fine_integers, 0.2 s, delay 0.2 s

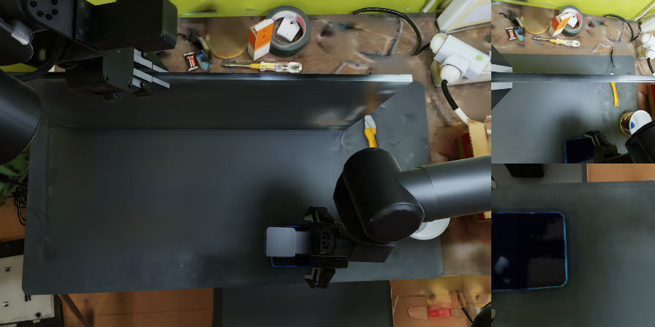R 180 64 15, 0 19 -98, 100 -3 0, 105. L 384 311 347, 12 -44 -89, -99 0 -14, 10. Camera 145 202 867, 23 -2 -97, 0 -100 2
18011,6436,1524,-21502,-20927,-1982,10456,38405,31076,34691,19794,-20539,6093,969

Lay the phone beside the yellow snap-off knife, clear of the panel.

18081,6334,878,-21514,-20974,-1958,6420,38400,31078,34678,19802,-20512,6067,0
